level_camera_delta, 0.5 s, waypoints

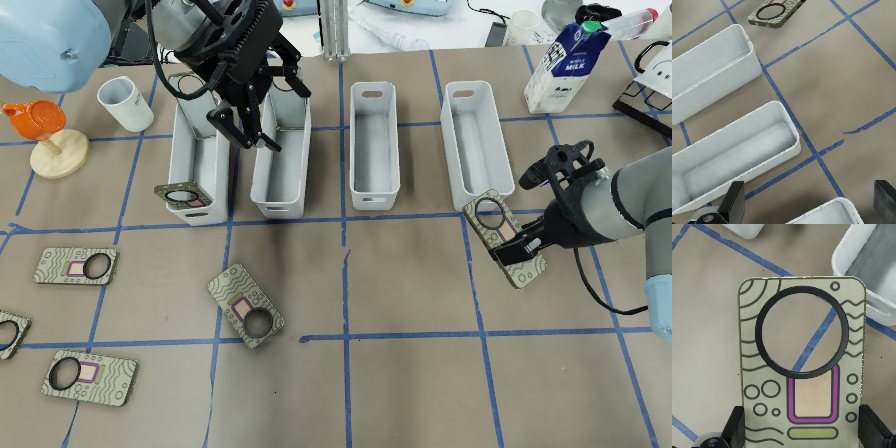R 257 572 221, -27 95 14, 81 15 56, 77. L -82 410 347, 49 87 -6, -45 20 -87, 88. Camera 693, -4 91 42, 100 5 0

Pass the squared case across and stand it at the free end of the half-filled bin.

R333425526530426533461 L518483423475457477500
